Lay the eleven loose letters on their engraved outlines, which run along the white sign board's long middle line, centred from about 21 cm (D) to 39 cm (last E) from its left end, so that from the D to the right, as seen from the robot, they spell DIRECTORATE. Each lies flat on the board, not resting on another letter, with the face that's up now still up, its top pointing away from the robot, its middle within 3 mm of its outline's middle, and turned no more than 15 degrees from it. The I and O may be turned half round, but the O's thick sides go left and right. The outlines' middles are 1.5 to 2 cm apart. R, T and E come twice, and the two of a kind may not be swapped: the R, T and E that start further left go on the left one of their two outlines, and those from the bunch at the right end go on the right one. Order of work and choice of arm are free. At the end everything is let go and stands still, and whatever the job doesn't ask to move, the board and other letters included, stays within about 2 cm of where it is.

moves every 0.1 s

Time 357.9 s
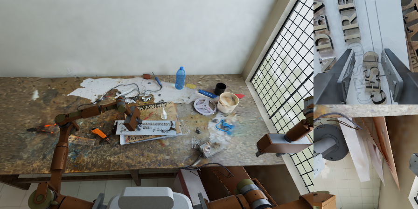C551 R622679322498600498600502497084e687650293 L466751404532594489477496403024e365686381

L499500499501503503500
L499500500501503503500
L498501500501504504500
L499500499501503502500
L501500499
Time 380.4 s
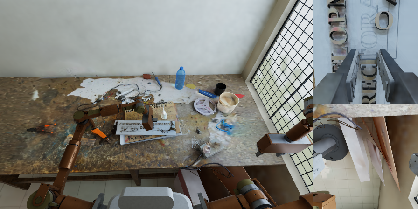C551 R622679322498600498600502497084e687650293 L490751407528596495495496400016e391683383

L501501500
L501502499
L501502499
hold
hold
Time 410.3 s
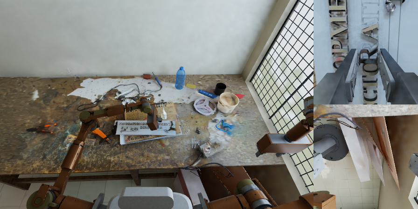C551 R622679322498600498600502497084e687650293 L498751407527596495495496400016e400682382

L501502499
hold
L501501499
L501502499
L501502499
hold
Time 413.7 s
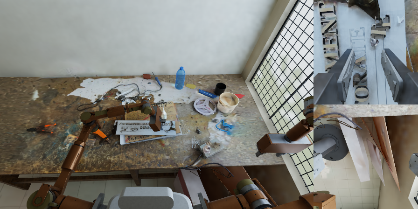C551 R622679322498600498600502497084e687650293 L506749403536593493488497401024e400684382

L505501497500501498500
L505501498500502498500
L505501497500502497500
L505501497499501497500
L504501498499502497500
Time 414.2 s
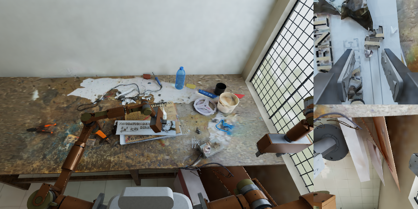C551 R622679322498600498600502497084e687650293 L509749401540591491485497401024e400686382

L504501498500503497500
L502501499
L502501499499501498500
L503500498499502497500
L503501498
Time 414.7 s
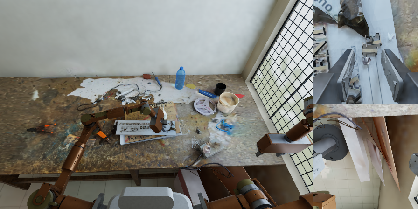C551 R622679322498600498600502497084e687650293 L511750400544589489481497402024e399689382

L503501499500501498500
L502501499500502497500
L502501499499502497500
L502500499499501497500
L502500499500502497500
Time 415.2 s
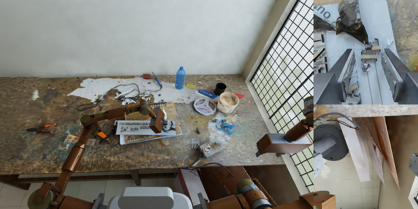C551 R622679322498600498600502497084e687650293 L512750399548587487478497402024e398691382

hold
L501501499
L502502499
L502502499
hold
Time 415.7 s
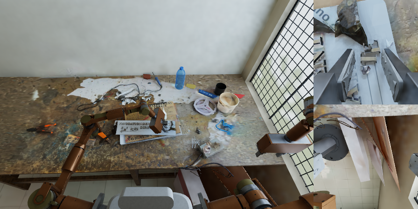C551 R622679322498600498600502497084e687650293 L513750399549586486477497403024e398692382

L501501499
L501502499
L502502499
hold
hold
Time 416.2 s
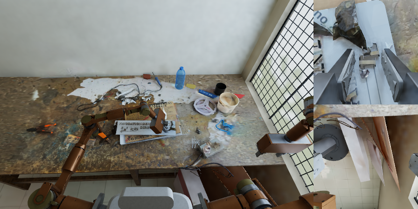C551 R622679322498600498600502497084e687650293 L514751399549586486477498403024e398692382

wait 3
L500502500
L500504501
L500504501
L500504500
L500502499500500500491
L500500500500500500491
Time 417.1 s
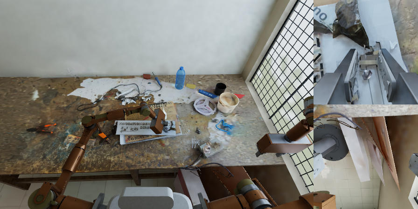C551 R622679322498600498600502497084e687650293 L514752399550586486478498403017e398693381

hold
hold
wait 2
L499494499
L498489499
L499491500
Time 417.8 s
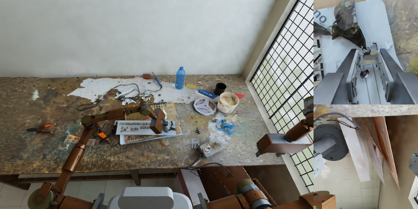C551 R622679322498600498600502497084e687650293 L513751399549586486477497403016e398692382

L498495504499498500500
L496497506
L496498505500498500500
L496499505500497500500
L496500506
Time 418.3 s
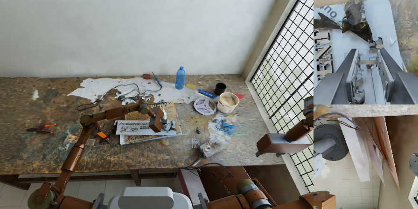C551 R622679322498600498600502497084e687650293 L512749401550586487481496402016e397691382

L497500505500498500500
L497500504500497500500
L497501505
L497501504500498500500
L498501502500497500500
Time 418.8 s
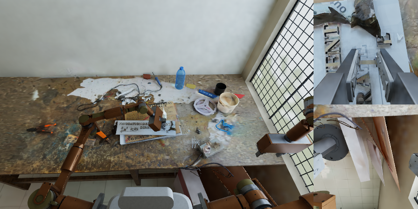C551 R622679322498600498600502497084e687650293 L510749403550586489485496401016e395691382

L498501503500497500500
L498500502
L498500502500498500500
L498501503
L499501503500498500500
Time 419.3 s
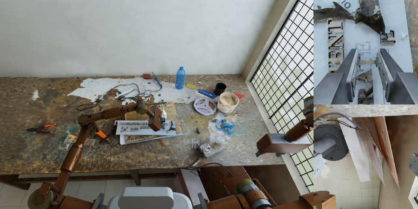C551 R622679322498600498600502497084e687650293 L510749405551586491489496401016e394691382

L499501502500497500500
L498501502
L499501501500498500500
L499501502500497500500
L499501502500497500500
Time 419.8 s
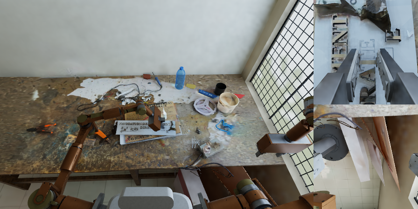C551 R622679322498600498600502497084e687650293 L509750406551586494494496400016e393691382

hold
L500501500
L501502500
L501502500
hold
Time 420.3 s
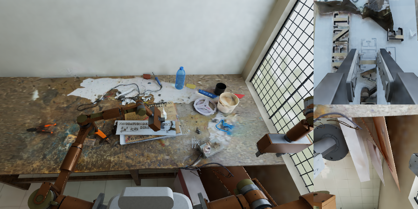C551 R622679322498600498600502497084e687650293 L509750406551586494495496400016e392691382

L501501500
L501502499
L501502499
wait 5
L501501499
L501502498
L500502500
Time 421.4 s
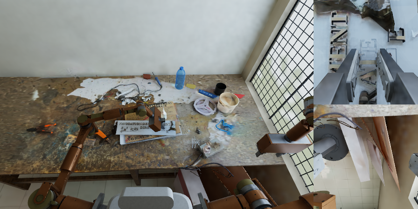C551 R622679322498600498600502497084e687650293 L509751406551586495495496400016e393692382

L500503501
L500503500
L500502500
L500501500500500500505
L500500500500500500505
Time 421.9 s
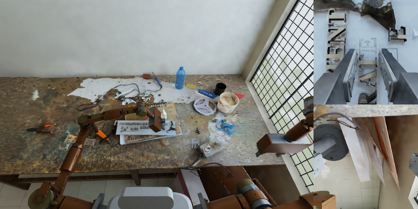C551 R622679322498600498600502497084e687650293 L510752405551586494495496400019e393692382

hold
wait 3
L499495500
L499488500
L499490501
L503495497
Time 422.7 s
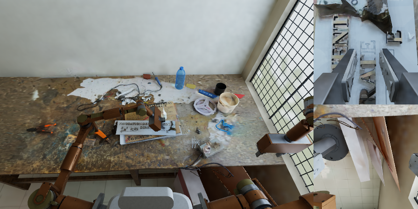C551 R622679322498600498600502497084e687650293 L510750405551586495495496400020e393691382

L506497493
L505498495
L504499496
L505500495
L504500495500501500500
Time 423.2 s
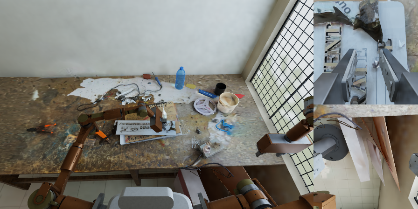C551 R622679322498600498600502497084e687650293 L512749403551586494495496400020e394690382

L504500495
L504500496
L504500496
L503501496
L503501497500501500500
